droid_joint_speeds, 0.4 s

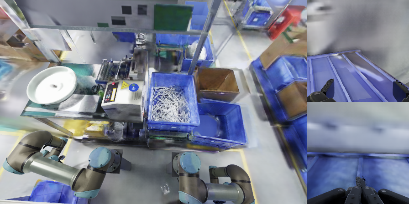R joints -182 -205 -69 0 57 88, -296 -706 118, -54 5 -84, 1 -100 -7, 0. L joints 166 -6 82 -135 -71 -101, -96 771 310, -43 -40 -81, -2 -89 45, 88. Camera -82 -46 1798, 48 2 -88, 5 -100 1

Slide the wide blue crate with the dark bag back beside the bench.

[0.05, 0.00, -0.03, 0.00, 0.00, 0.06, 1.00, 0.00, 0.00, 0.00, 0.00, 0.00, 0.00, 0.00]
